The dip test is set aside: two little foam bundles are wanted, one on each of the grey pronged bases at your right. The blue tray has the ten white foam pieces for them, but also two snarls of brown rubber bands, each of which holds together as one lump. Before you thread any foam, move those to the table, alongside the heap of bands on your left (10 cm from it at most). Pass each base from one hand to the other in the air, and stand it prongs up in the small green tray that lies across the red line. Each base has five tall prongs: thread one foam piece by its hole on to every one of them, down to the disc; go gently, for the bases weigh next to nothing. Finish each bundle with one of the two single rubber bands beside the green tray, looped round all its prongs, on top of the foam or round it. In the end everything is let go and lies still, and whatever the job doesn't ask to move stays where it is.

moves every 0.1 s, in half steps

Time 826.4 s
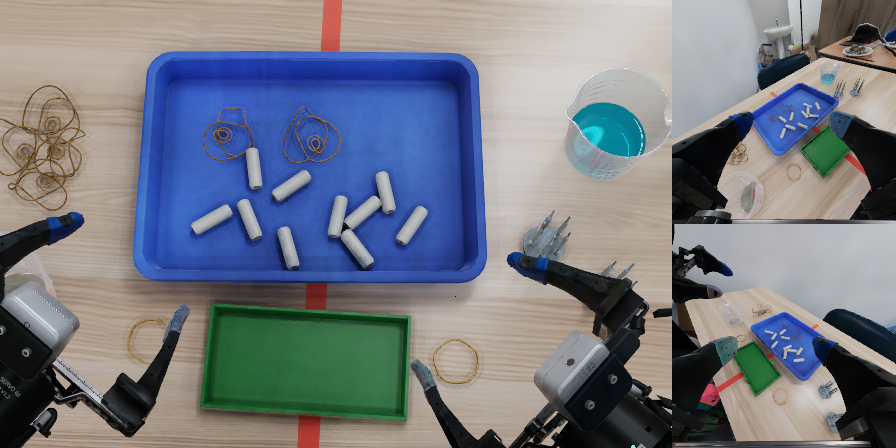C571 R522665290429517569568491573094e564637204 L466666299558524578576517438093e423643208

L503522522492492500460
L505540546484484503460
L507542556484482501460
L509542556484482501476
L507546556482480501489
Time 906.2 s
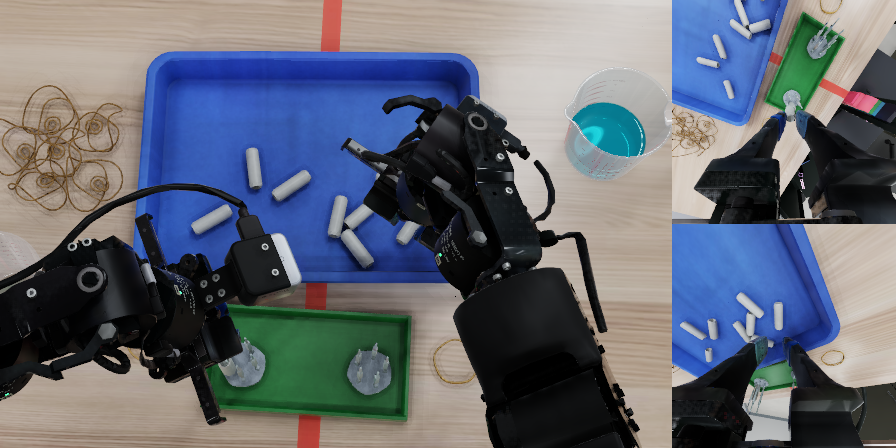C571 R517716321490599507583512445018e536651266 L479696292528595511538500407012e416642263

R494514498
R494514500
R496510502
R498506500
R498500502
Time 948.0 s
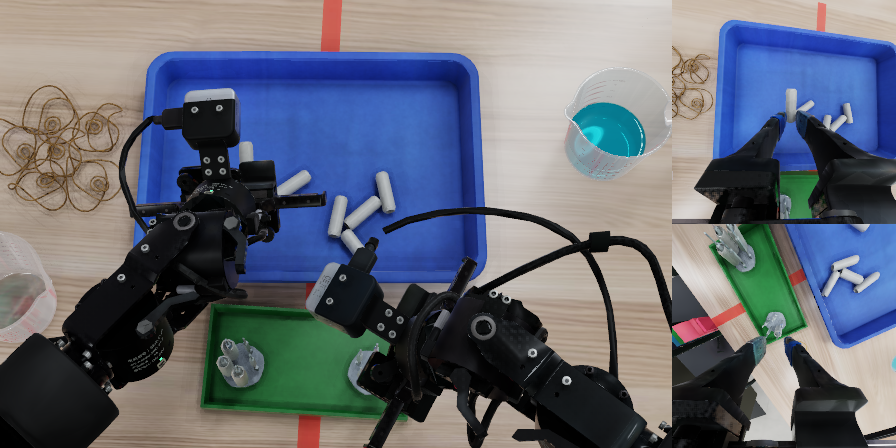C571 R511706288473595515547500588022e566646247 L481708331510577563599488500012e442659257

R500484500 L499478450534514502500e479520413
R500468500 L499480450532512500500
R491448513494502506500 L499482456530512502500
R488434529487506509500 L504484460528512504500
R486436533489506509500 L506490466520510503500e501502446
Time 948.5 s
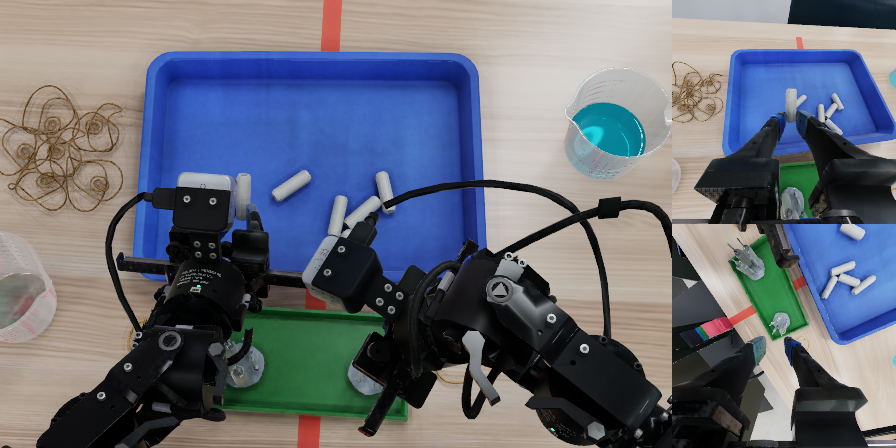C571 R509696289469595507549509587022e565645251 L481703321516556581599492486012e437661240

R474444538489504511500 L508492463520510503500e505500446
R471450544485504511500 L504488466524508501500
R469452546487504511500 L510490465520508501500
R469458548487504511500e482472563 L510490465520508503500
R463460548485504511500e478466567 L512488465524510503500
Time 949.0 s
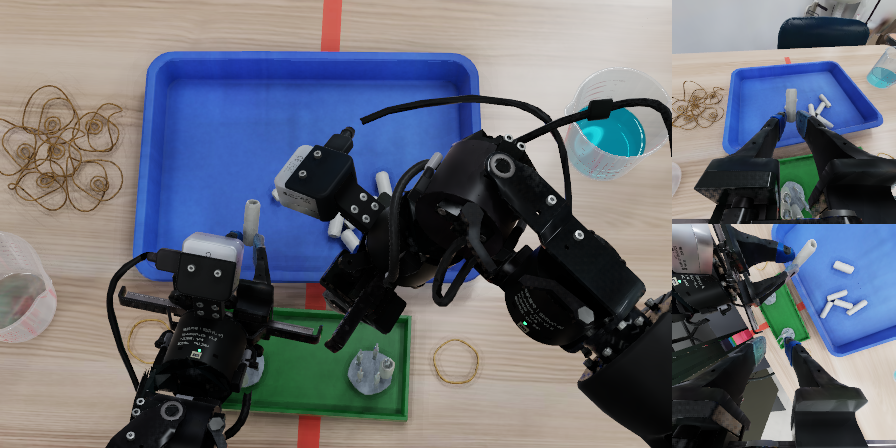C571 R500685299460591494549527583022e559643263 L483699315521537590598497479012e437661231

R469466550486506507500 L510494465520510503500e506496466
R464486536487504509500 L510500465518510505500e510496467
R466504526487504509500 L508498471518506503500
R467506520486504507500 L511498475514506501500
R473504516490502507500e477490523 L509500477510506501500
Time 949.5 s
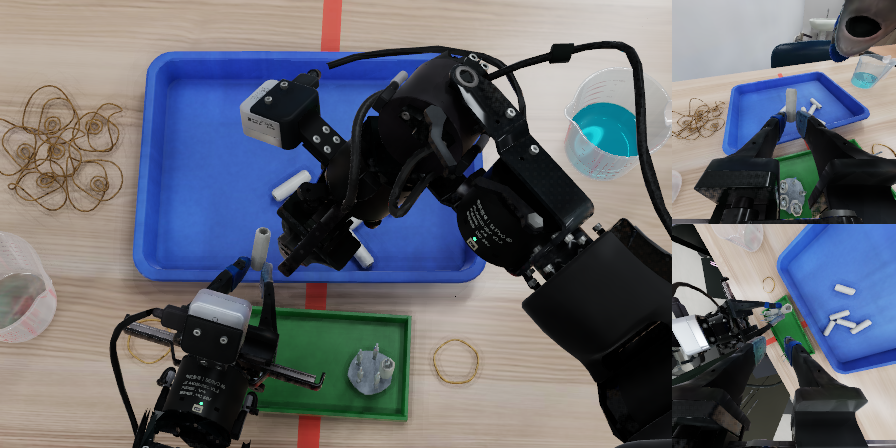C571 R491683306453587484550541577022e551641272 L485697308527522594596504472012e438660226

R485502511494502504500e489488517 L507502484506504502500
R496504506 L509500483508504502500
R496502502 L511498481510506501500
R496504500 L511500479510506503500
R496504498 L509500481508506504500
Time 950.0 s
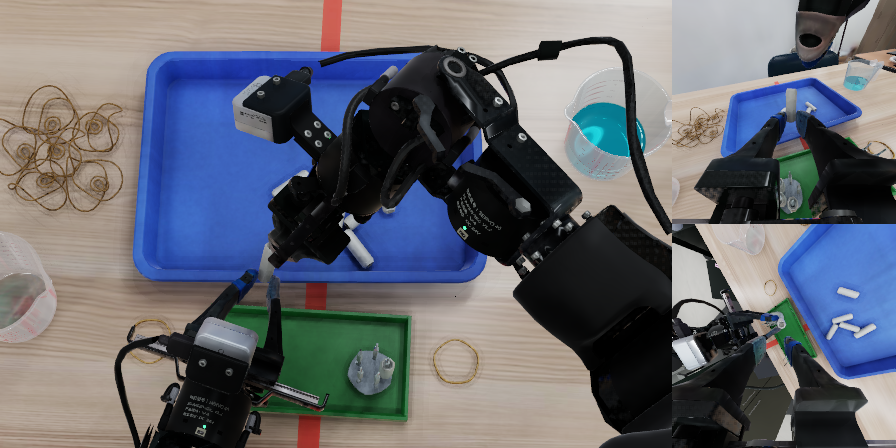C571 R490684306452586483550542575022e550640273 L487696306530514594595507469012e439660225

R498506498 L511500483508504502500e513500487
R498508496 L509498483510504501500e513500487
R498506498 L505502486
L500504492
L500502496
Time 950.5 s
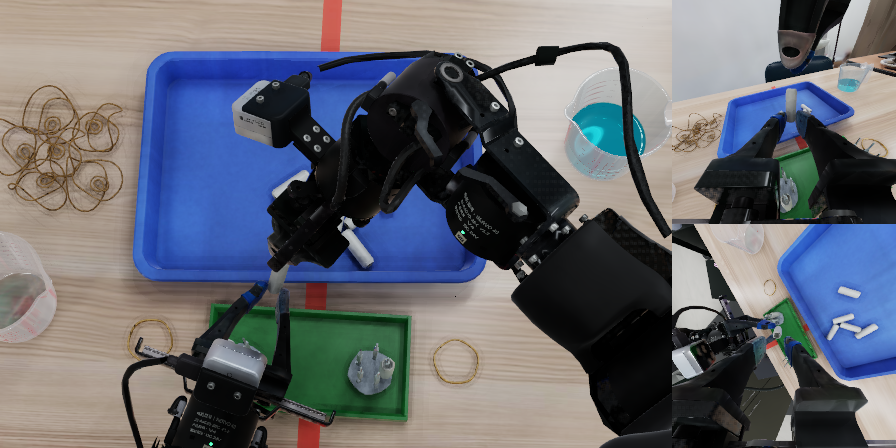C571 R490685306452586483550542575022e550640273 L489695303533508594594510466012e441660223

L500502496
L500502496
L500502496
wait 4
R496510496
R496516494498498500500
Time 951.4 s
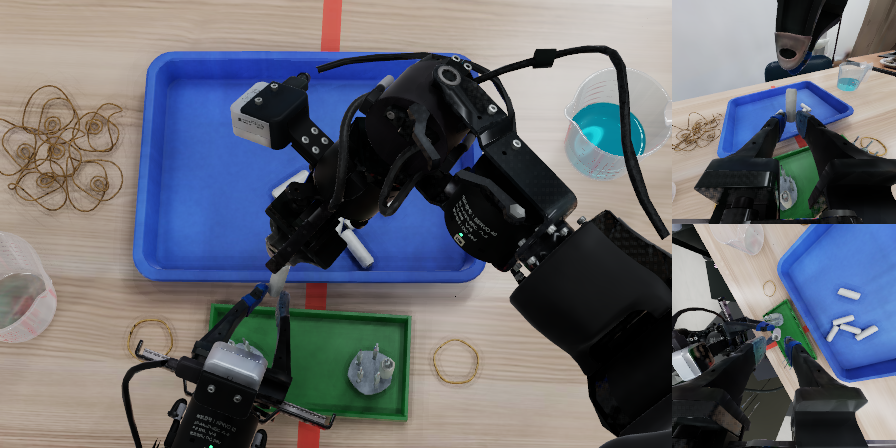C571 R489686306452586484550542576022e549640273 L489695302533508594594510466012e441660223

R496518492
R498514496
R498512496
R496512496
R496512494
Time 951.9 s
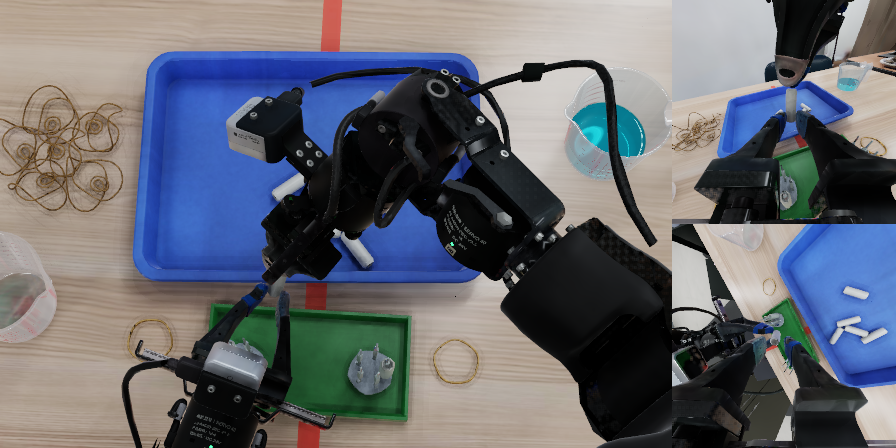C571 R488690305452586483549543576022e548642272 L489695302533508594594510466012e441659223

R498512492
R500508496
hold
hold
hold
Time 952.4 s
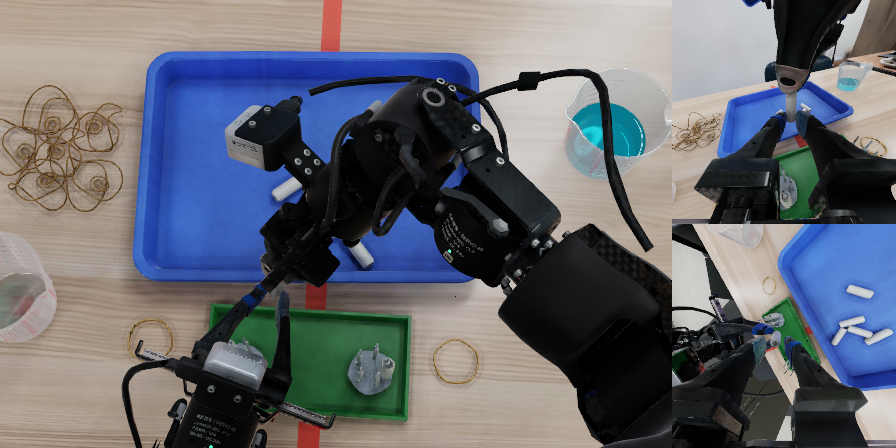C571 R488691304452586482549543576022e548642272 L489695302533508594594510466012e441659223

R500498500500500498487
R500498502500500498487
R500498502500500500494
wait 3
R500500502500500500505
hold
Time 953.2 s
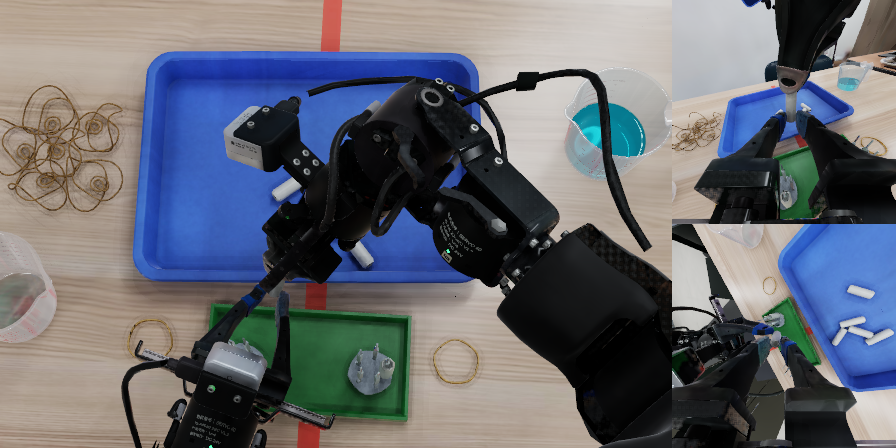C571 R488691304452586482549543576013e548642272 L489695302533509594594510466012e441659223

hold
hold
L500500500502500500514
L500500500500500500507
hold
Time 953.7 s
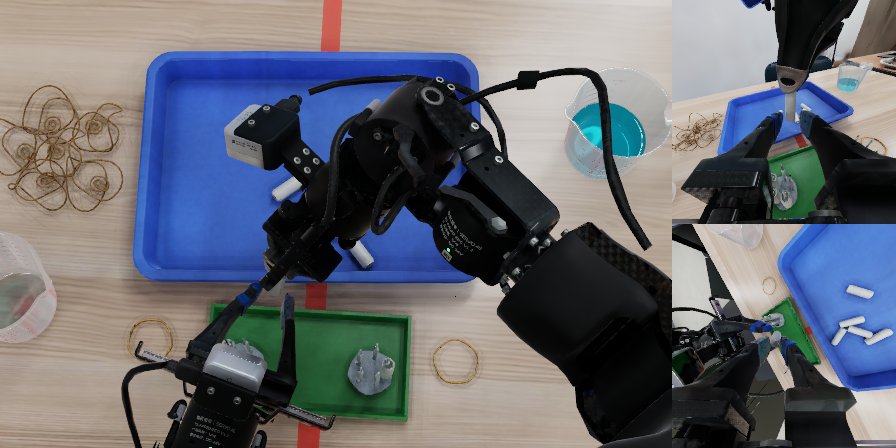C571 R488691304452586482549543575012e548642272 L489695302533508594594510466021e441660223

hold
hold
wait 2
R502490504 L495498488
R504478508 L490496475
R522462497510498493500 L485506481490508507500
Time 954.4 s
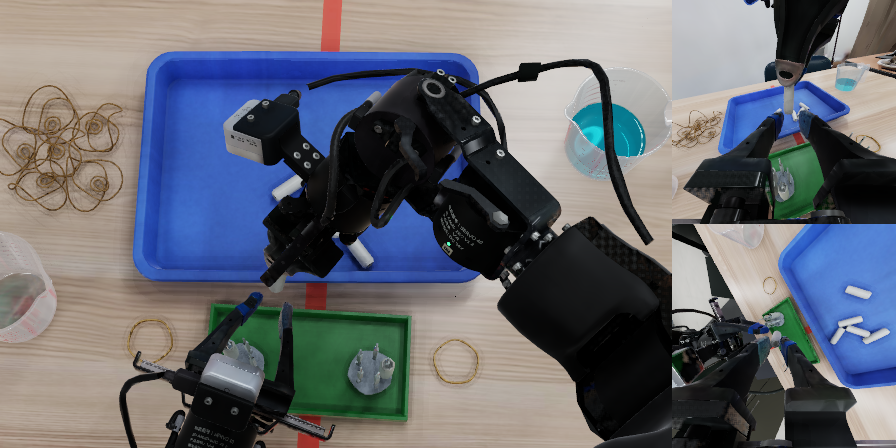C571 R489689304453587482549542576012e549641272 L488695299534510594593509465020e439659221

R539450486521496489500 L478514497481514513500
R535462488517496491500 L484506505487510509500
R532482472516496493500 L493502520486510507500
R541494455519496489500 L494512534481514511500
R539500454515496491500e554482467 L492502539489510511500
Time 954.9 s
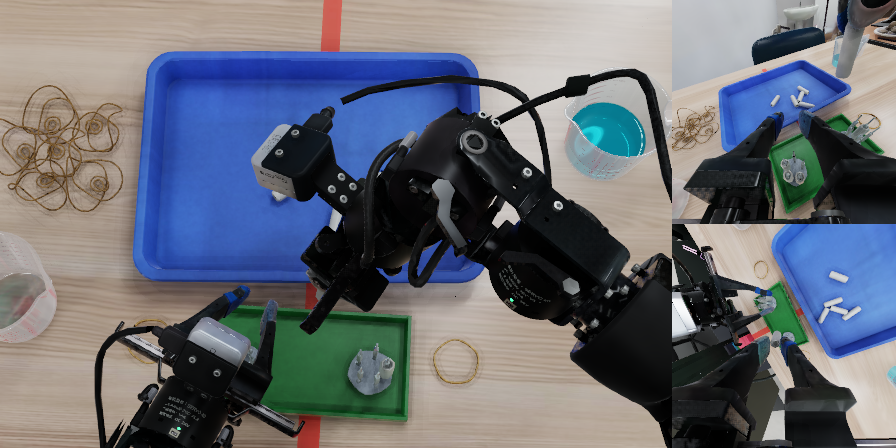C571 R498683298462592496550524583012e560639266 L486699303542528586588512454020e431657224

R533508450516494493500e550478467 L494504538487510509500
R541516445519494489500 L496512538481514511500
R533516452515496489500 L494506536487510511500
R523534454513496491500 L496506538487510509500
R522550461519494491500 L498514540479514511500
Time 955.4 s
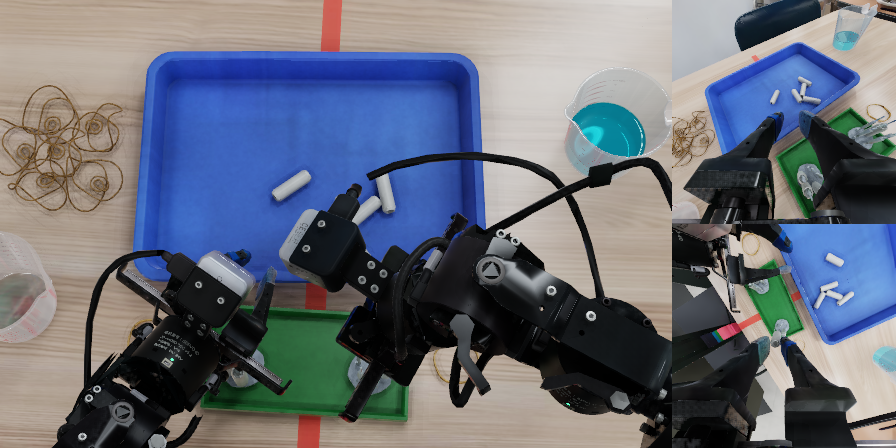C571 R505686291469594511549506587013e569636258 L486702310547544577582511444020e429658232

R520546461509496489500 L494508536487510511500
R507536476 L492512539485510511500
R500536494e491526477 L494524540475514514500
R502526494e493526476 L493520555477516517500
R498510492 L497522554477516517500
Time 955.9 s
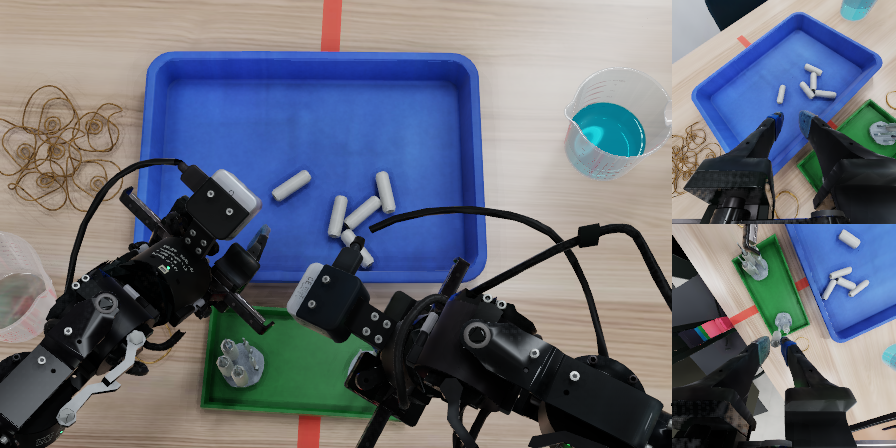C571 R508696285473595515547500588013e569640252 L484706320549563561573509432020e429658246

L501530548475516516500
R500502496 L503530542475516514500
L498520528485508509500
L501520520487506509500
L507526512485510509500
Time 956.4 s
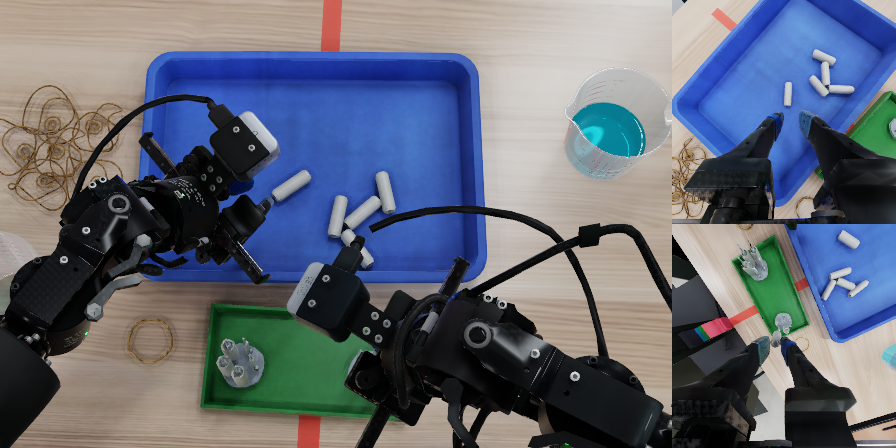C571 R508696286473595515548500588013e569640252 L484712329547577543564504423020e435656261

L505522514486508507500
Re497508490 L501518514488506507500
Re497508490 L500514508492504504500
L502510504
L502514502
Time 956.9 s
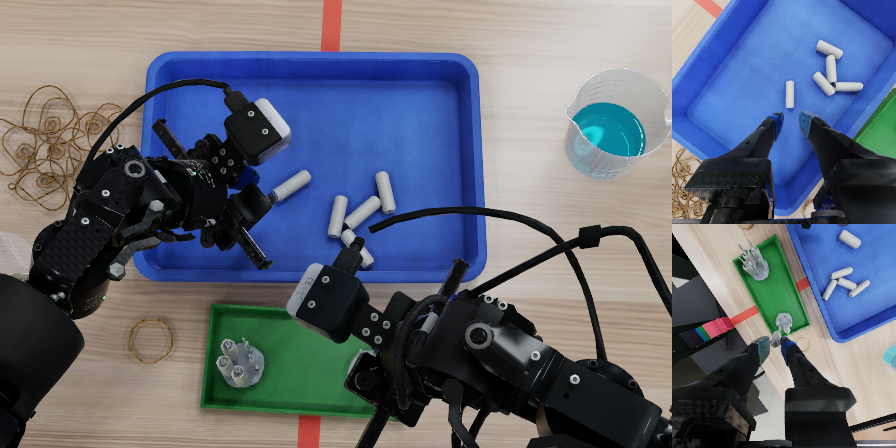C571 R508696285473595514547500588013e569641251 L485716331545582534560500420020e440654267

L506516502
L504514504
L504512504
L502506502
hold
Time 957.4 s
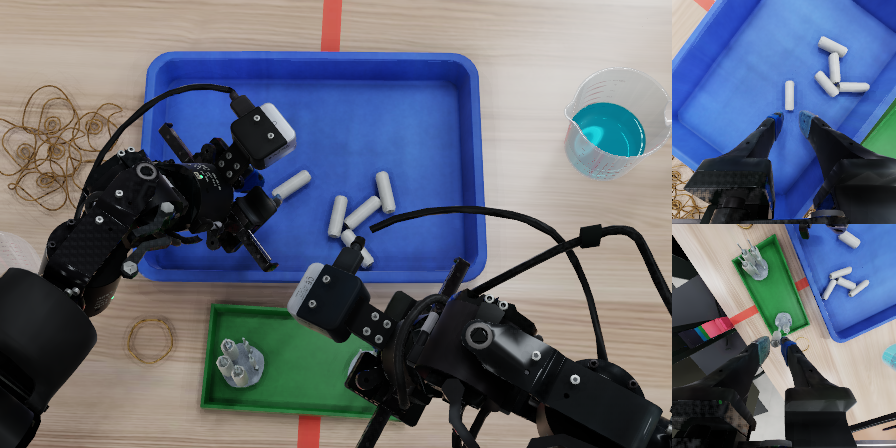C571 R508696285473595515548500588013e569641251 L486719331545582534560500420020e443654269

hold
hold
R502500500 L506506506
R502500498 L513510511500498500500
R504500498 L515510511
R502500500 L508510506
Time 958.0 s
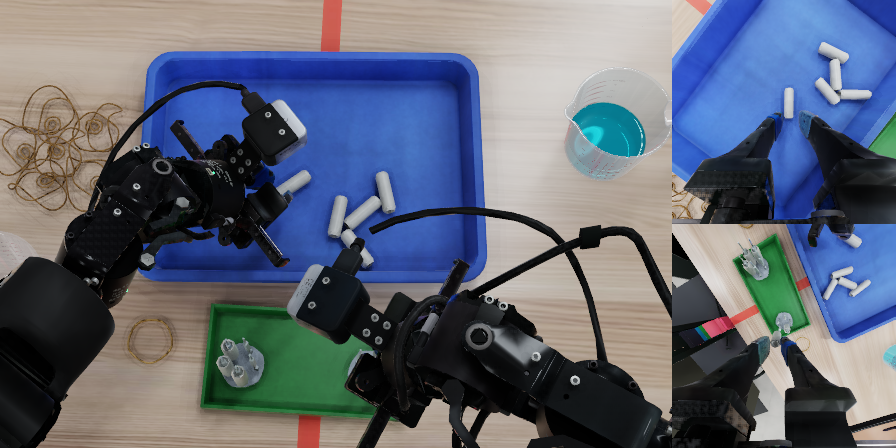C571 R508696285473595514547500588013e569641251 L488721333546582534560499420020e446653271

R502502500 L502514504
R502504500 L500516502
R502506500 L500516504
R502504500 L500512502
L500506500
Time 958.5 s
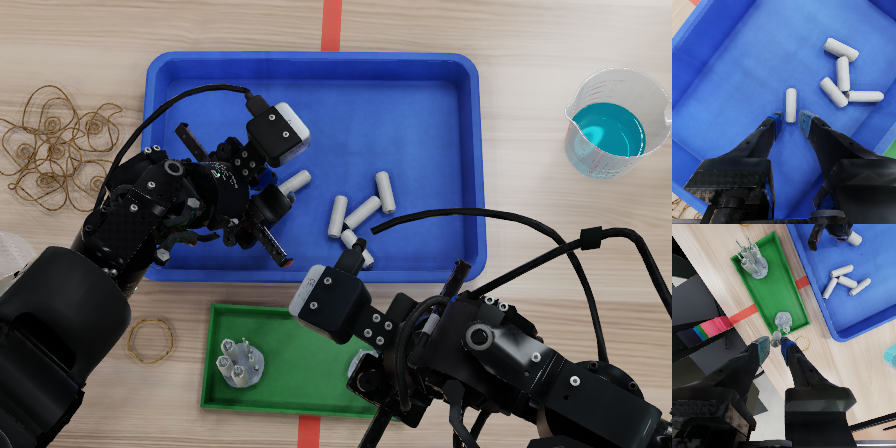C571 R508697285473595514548500588013e569641250 L489724334545582534561500421020e450651273

hold
hold
hold
hold
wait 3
R500504500
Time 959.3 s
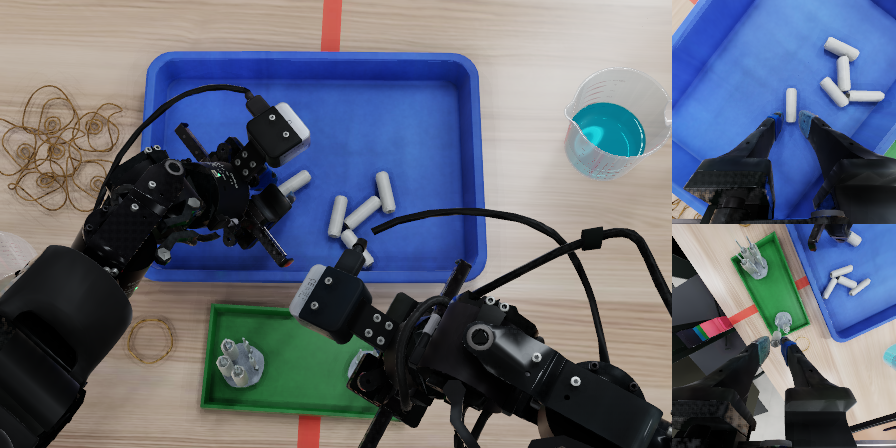C571 R508697285473595515548500588013e569641250 L489724334545582534561500421020e450651273

R500506500
R500508500
R498508498
R498508498
R498508498
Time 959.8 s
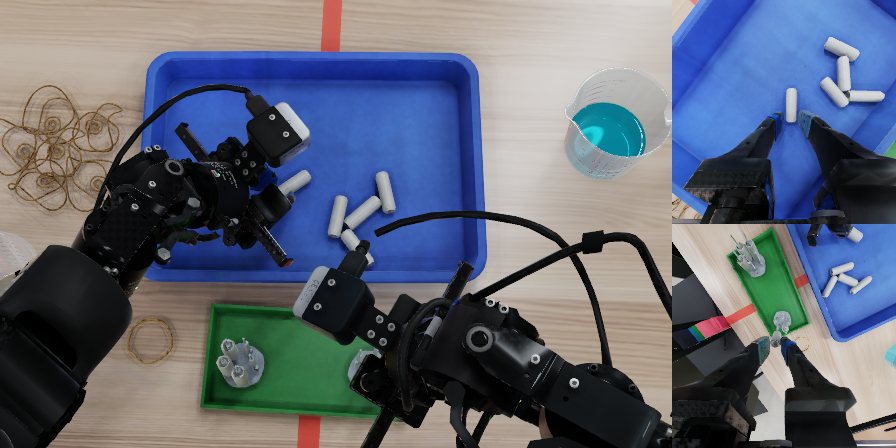C571 R509699286474595515548499588013e569642250 L489724334545582534561500421020e450651273

R496508500
R496508498
R496510498
R496512498
R496514498
